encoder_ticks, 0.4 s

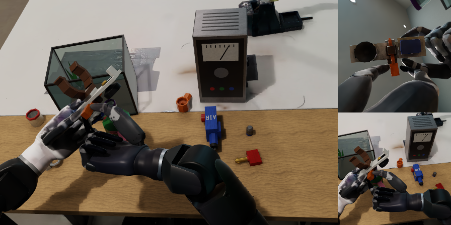R joints -31 -10 32 -19 161 6 -51, 364 96 256, 61 65 46, -26 71 -66, 18, tips -19 79 180, -21 125 189, -26 87 129, -44 91 126, -64 96 121. L joints -15 36 -29 -28 -72 4 22, 392 117 238, 19 -72 67, 96 -1 -29, 31, tips 10 94 158, 9 156 163, 19 114 109, 37 109 105, 54 114 103. Camera 12 -189 710, 60 23 -76, 19 -97 -14
1691,1936,2409,1830,3883,2121,1472,18,-19,79,180,-21,125,189,-26,87,129,-44,91,126,-64,96,121,1882,2454,1720,1729,1228,2098,2303,31,10,94,158,9,156,163,19,114,109,37,109,105,54,114,103

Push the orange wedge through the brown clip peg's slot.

1701,1939,2413,1809,3877,2114,1472,24,-19,80,180,-21,124,189,-26,87,129,-44,91,126,-64,96,121,1882,2454,1721,1729,1228,2098,2303,0,10,94,158,9,155,163,19,114,109,36,109,105,54,114,103
